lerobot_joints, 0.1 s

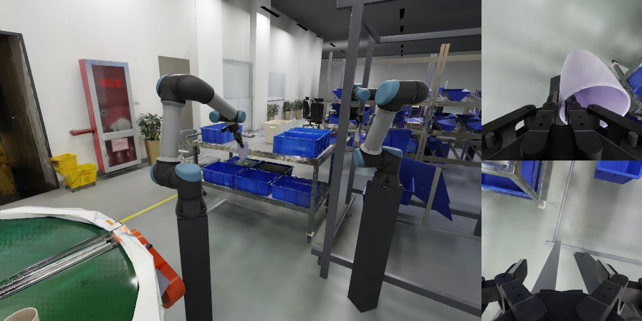R joints -200 -114 117 -99 -92 18, 370 -599 366, 9 -7 -99, -62 -78 -1, 85. L joints -226 -77 102 -124 -113 -112, 437 208 271, -18 -38 -91, 91 -42 0, 7. Camera -1053 665 646, 91 -27 -30, -29 -96 0
{"right_j1.pos": -199.7, "right_j2.pos": -113.8, "right_j3.pos": 116.6, "right_j4.pos": -99.2, "right_j5.pos": -91.8, "right_j6.pos": 18.4, "right_grip.pos": 100, "left_j1.pos": -225.5, "left_j2.pos": -76.8, "left_j3.pos": 102.0, "left_j4.pos": -124.4, "left_j5.pos": -113.4, "left_j6.pos": -112.3, "left_grip.pos": 8}

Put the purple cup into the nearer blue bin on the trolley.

{"right_j1.pos": -193.0, "right_j2.pos": -109.2, "right_j3.pos": 116.2, "right_j4.pos": -112.0, "right_j5.pos": -94.5, "right_j6.pos": 17.4, "right_grip.pos": 100, "left_j1.pos": -225.5, "left_j2.pos": -76.8, "left_j3.pos": 102.0, "left_j4.pos": -124.4, "left_j5.pos": -113.4, "left_j6.pos": -112.3, "left_grip.pos": 0}
